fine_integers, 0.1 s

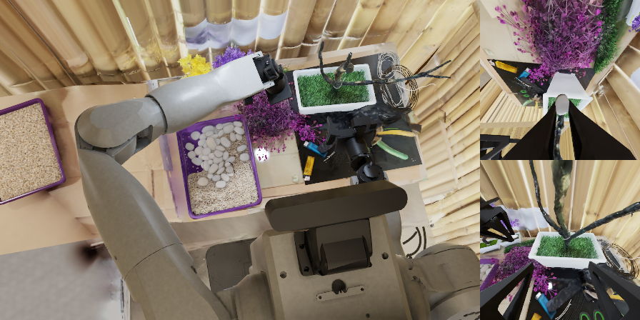R 443 -246 210, 94 0 -34, -1 -100 -1, 90. L 559 -93 176, 2 -36 -93, 99 10 -2, 18. Camera 103 138 1365, 23 -6 -97, -17 -98 2
44262,-24553,20988,-25701,235,-17938,8952,55869,-9312,17593,19049,21248,-3825,1845

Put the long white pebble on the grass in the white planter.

44262,-24554,20988,-25701,235,-17938,8926,56360,-12103,17868,19662,20484,-4090,0
